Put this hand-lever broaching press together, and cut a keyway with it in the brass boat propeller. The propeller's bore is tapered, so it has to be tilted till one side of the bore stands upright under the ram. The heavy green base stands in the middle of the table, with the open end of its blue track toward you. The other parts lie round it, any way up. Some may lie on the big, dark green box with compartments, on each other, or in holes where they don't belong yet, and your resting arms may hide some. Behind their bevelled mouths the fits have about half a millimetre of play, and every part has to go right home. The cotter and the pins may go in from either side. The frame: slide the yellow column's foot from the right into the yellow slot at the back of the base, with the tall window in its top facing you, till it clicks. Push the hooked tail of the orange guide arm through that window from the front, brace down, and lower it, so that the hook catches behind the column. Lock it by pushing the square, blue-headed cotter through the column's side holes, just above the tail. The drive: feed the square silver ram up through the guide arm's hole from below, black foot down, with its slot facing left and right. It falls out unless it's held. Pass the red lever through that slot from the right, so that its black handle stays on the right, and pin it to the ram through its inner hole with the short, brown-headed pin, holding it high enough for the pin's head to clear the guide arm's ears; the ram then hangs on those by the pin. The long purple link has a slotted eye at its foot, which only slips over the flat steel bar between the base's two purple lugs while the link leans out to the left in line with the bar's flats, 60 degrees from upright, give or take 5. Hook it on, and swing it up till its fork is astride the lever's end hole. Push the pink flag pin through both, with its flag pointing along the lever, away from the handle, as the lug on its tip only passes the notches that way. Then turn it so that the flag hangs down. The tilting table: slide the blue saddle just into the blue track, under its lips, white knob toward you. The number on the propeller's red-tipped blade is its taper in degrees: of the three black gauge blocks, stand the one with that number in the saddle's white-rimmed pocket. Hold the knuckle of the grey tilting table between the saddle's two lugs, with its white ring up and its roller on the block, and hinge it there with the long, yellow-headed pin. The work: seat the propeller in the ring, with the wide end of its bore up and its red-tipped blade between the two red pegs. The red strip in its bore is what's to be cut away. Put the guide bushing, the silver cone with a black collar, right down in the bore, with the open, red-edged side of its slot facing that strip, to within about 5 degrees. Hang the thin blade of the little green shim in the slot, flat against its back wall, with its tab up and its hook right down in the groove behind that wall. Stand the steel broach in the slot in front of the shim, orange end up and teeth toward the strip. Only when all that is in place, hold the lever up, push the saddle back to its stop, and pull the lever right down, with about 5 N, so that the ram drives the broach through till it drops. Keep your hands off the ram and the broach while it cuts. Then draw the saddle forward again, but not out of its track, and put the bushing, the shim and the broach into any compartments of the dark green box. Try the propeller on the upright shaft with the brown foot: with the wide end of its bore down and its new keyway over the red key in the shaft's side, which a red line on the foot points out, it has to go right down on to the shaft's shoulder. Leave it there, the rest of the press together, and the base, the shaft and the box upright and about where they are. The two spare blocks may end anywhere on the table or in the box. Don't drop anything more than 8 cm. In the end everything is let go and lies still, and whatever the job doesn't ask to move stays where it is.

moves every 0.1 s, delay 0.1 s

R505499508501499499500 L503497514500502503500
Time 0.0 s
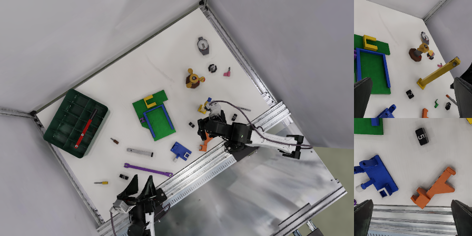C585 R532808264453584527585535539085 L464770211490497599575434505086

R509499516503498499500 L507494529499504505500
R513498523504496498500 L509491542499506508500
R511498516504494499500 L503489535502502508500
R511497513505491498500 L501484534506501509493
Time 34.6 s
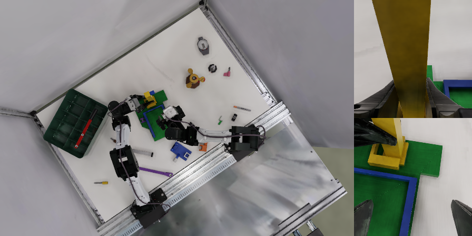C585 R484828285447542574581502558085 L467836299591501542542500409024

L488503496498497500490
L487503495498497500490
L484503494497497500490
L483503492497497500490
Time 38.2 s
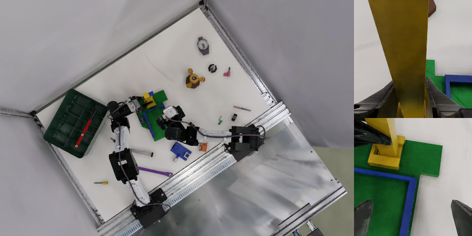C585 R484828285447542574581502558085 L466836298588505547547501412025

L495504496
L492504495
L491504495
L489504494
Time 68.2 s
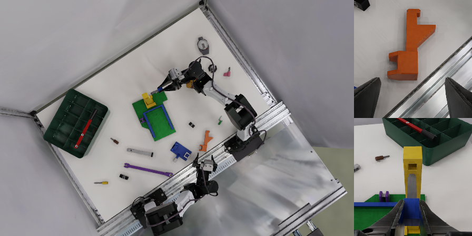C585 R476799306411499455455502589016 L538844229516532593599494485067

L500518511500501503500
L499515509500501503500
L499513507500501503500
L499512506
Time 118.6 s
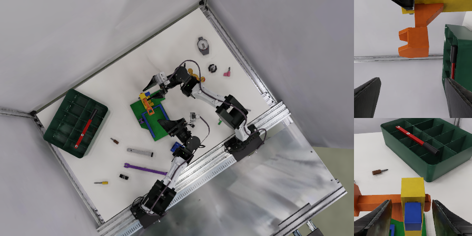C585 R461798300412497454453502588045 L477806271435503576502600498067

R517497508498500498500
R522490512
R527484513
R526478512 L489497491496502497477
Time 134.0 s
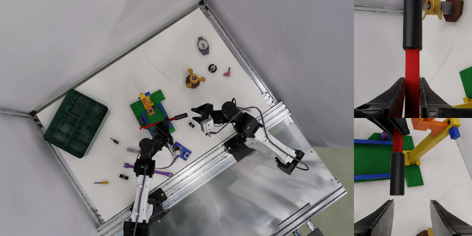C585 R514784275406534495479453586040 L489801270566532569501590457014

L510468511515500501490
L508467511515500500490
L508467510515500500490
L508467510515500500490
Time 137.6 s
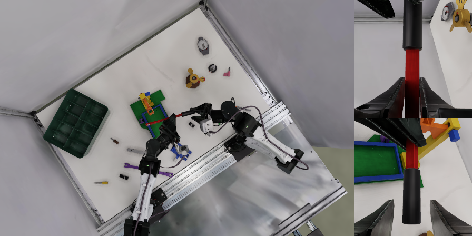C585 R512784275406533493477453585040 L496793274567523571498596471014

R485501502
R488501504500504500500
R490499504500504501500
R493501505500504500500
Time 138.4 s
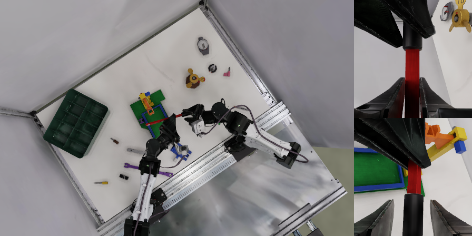C585 R505786274406534492475453585040 L496793274567523571498596471014

R496503505499504500500
R499501505499504500500
R500500505499504500500
R501501504499503500500
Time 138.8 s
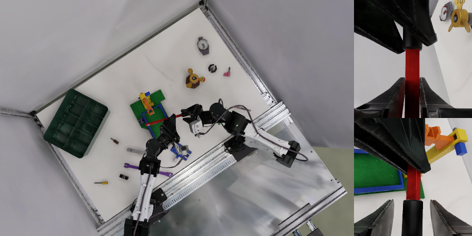C585 R503787274406534492475452584040 L496793274567523571498596471014

R501501504499503500500
R501501503
R501500502
hold
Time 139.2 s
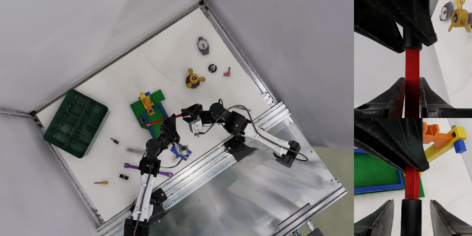C585 R503787274406535494477453585040 L496793274567523571498596471014

R500499501500501500460
R500499500500500500460
R500499500500500500473
R500499500500500500481
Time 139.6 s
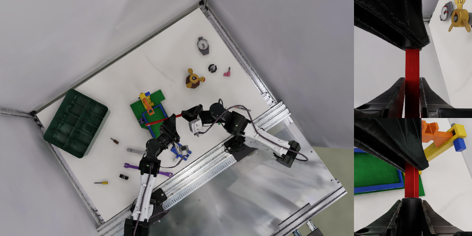C585 R503788275406535494478454586020 L496793274567523571498596471014

R500499500500500500481
R500499500500500500481
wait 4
L500500500500500500514
L500500500500500500514
L500500500500500500513
hold
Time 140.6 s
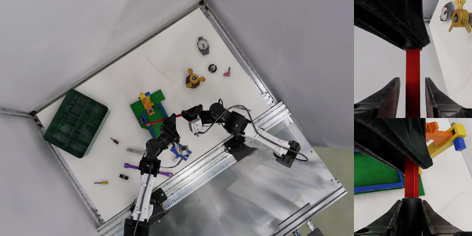C585 R504788275406535495478454586020 L496793274567523571498596471026

hold
R500498500
R500498500
R500498500 L497506495498500501500
R499498500 L495512491496501501500
R499498500 L491511487496501500500
R499498500 L488505484497501500500
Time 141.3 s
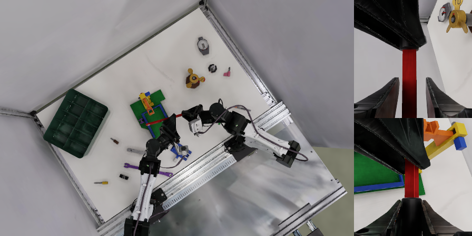C585 R504788275407536494477454586020 L496795273568524570498595469027

R499496501 L484498482
R499495501 L484496481
R499495501 L487497483
R499495501 L487494483500500502500
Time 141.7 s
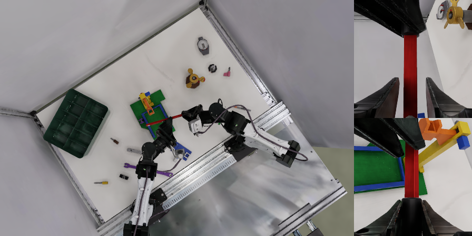C585 R504789274407536494477455586020 L492793269568523570500595469027

R499495501 L486490484502500502500
R499495501 L489492487
R500495501 L493496491
R500495501 L498502494
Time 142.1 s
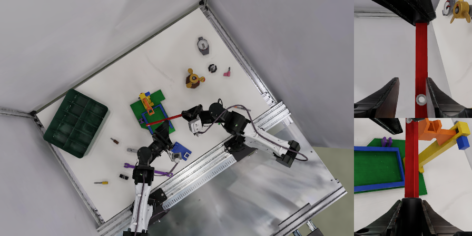C585 R504789274407536494477455586020 L489789266567520571500596473027

R500496501 L498507496497501502500
R500497501 L498506496497500502500
L498506496497500502500
L498504497
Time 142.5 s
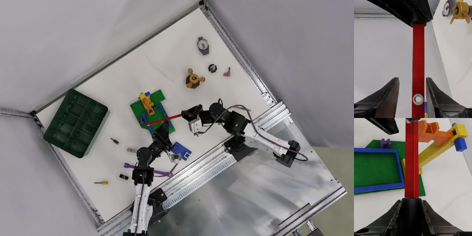C585 R503788275407535494477454586020 L489789265568521570499596472027

L498501498
L499498499
L499497500
L500497500
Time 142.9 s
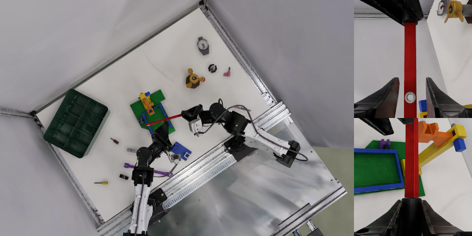C585 R503787274406535494477454586020 L488791265567524570498595470027

L500497501
L500497501
L500497501
L500497501
L500497501
L500497501
L500497501
L500497501
L500497501
L500497501
L500497501
L500497501
L500497501
L500498501
hold
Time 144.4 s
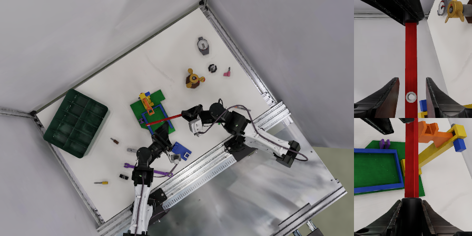C585 R503787274406535494477454586020 L488790265567523570498595470027

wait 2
R508502512504499498490
R516505525507497496490
R522507533510496494490
R526510531510493493490
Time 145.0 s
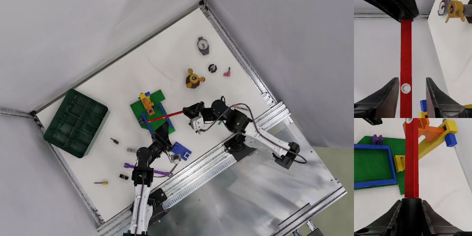C585 R506786280406535498480450584020 L488790265567523570498595470027

R528515524509490492490
R527516518507488493490
R527518518507486494490
R525519516506485496490
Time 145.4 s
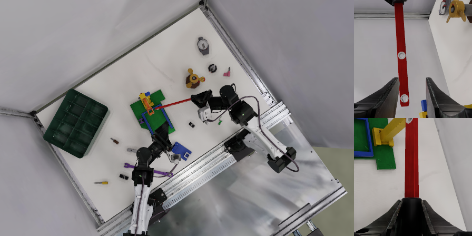C585 R515786293408539502477441578020 L488790265567523570498596471027

R522520513505484497490
R514518502502486498490
R511514498501487500490
R509511495501487502490
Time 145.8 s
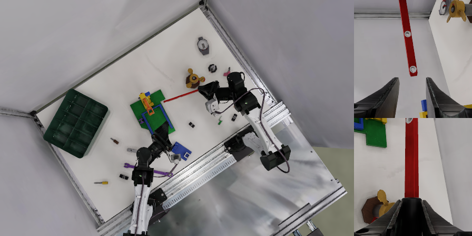C585 R522790302409542500470436571020 L488790265567523570498596471027

R511509498500489503490
R510510499498491503490
R506510495497491503490
R503509492496492503490
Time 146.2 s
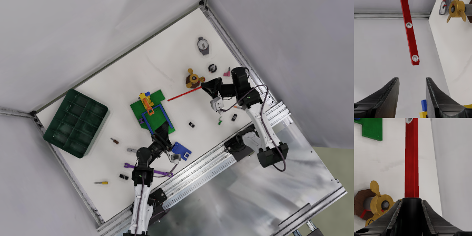C585 R526791306409541498468431565020 L488790265567523570498596471027

R503508491495493503490
R504508492495493503490
R504507492494494503490
R503508492493494503490
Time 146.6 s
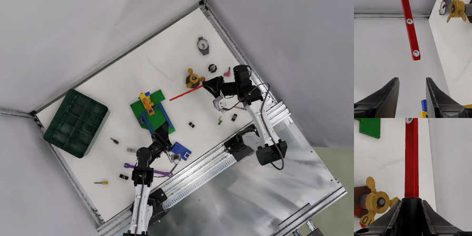C585 R528791308408539497467428561020 L488790265567523570498596471027

R501508489492495502490
R499507487492495502490
R498506485492495502490
R498506485491495502490
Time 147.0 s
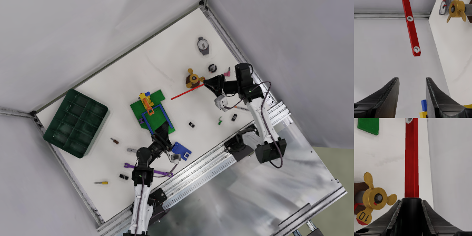C585 R529792309408539496467427559020 L488790265567523570498596471027

R498506486491496502490
R498506486490496502490
R499506487491497501490
R499506490493498501490
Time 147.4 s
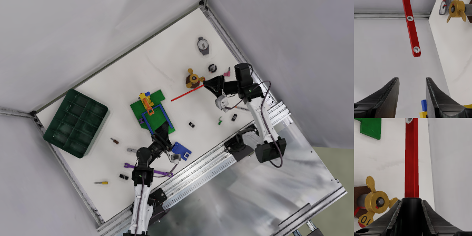C585 R529792308408538493466428560020 L488790265567523570498596471027

R500504493495499500490
R500502496
R500503498
R500502500
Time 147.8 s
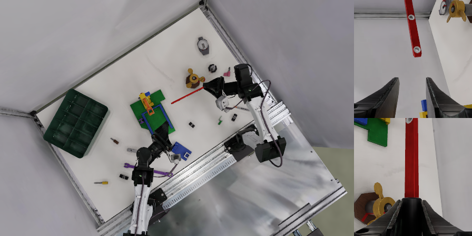C585 R529793306407537490466431563020 L488790265567523570498596471027

hold
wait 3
L501502498494496496500
L501503497489492492500
L501504495484488489500
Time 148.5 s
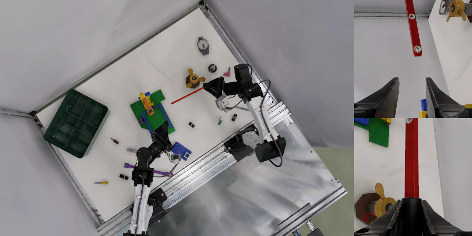C585 R529793306408537490466431564020 L488790265566523571499595470027

L501504493481485487500
L499501490480483485507
L497498490480482485507
L495499488480481484508
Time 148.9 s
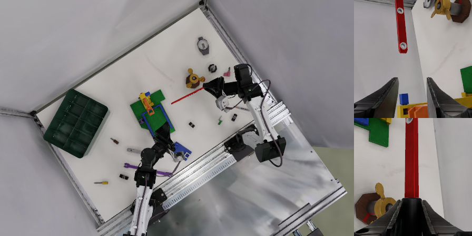C585 R529793306408537490466431564020 L489793263560528575514589456031

L495500487480480484500
L495502485481480484500
L495501484481479484500
L494499484483479483505
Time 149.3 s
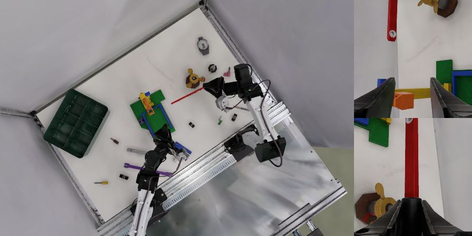C585 R529793306408537490466431564020 L489793260551534579533577445036

L494498483484478483505
L493497482485477483506
L493497481485477483500
L491499483485477483505
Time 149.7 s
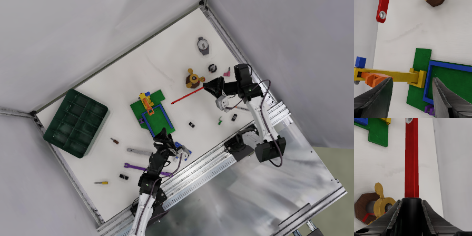C585 R529793306407537490466431564020 L490794255541539582554562443042

L488502484485477484500
L485509487484478484500
L483514489483478485500
L483519492482480485500
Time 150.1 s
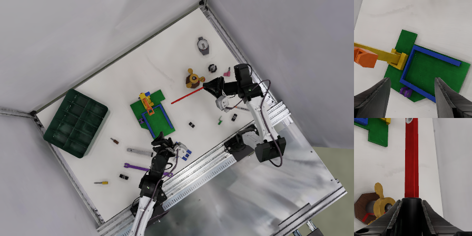C585 R529793306407537490466431563020 L488795251531546583572546448045

L482523494480481486500
L480528496479481486500
L480530495479481487500
L482528493479482487500
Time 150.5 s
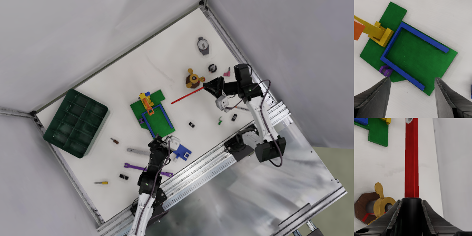C585 R529793306408537490466431563020 L483801250523557579586527456045

L483526492480482487500
L485523491481482486500
L486522489481482486500
L488522488481482485500
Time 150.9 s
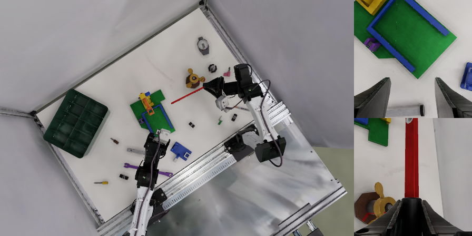C585 R529793306408537490465431563020 L478809249515568571595511470045

L488521488482481485500
L489520487482481486500
L490520486482481486500
L490518486482481486500
